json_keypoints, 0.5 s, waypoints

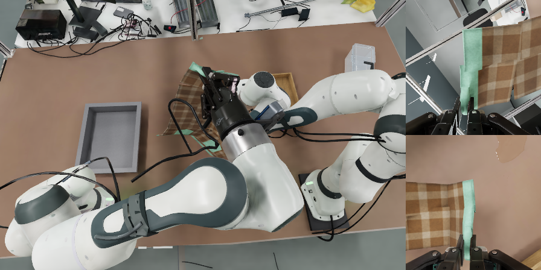R 331 -147 157, 11 17 -98, 85 -53 1, 12. L 161 0 731, 95 31 -11, -25 45 -86, 12. Camera -183 30 1201, 38 -2 -92, -8 -100 -1
{"right": {"points": [317.6, -166.9, 274.3, 317.8, -138.2, 156.7, 344.8, -155.2, 156.9]}, "left": {"points": [47.6, -36.3, 744.0, 157.1, 7.5, 716.9, 164.9, -6.6, 744.2]}}

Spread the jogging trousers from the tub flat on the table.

{"right": {"points": [362.4, -183.4, 330.4, 364.5, -157.5, 212.8, 382.4, -166.5, 212.8]}, "left": {"points": [78.3, -26.4, 740.6, 187.4, 14.9, 710.5, 193.4, 6.7, 727.9]}}
